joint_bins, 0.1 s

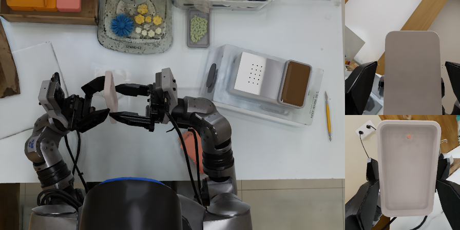R joints -20 -5 3 -22 38 54 53, 217 48 195, 12 98 13, 83 -3 -55, 59. L joints -9 3 26 -16 -45 50 -73, 227 66 209, 35 -76 55, -83 2 56, 75. Camera 150 -4 888, 6 -8 -99, 0 -100 8

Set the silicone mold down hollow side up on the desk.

128 128 127 128 128 128 127 157 128 129 129 129 127 128 127 236
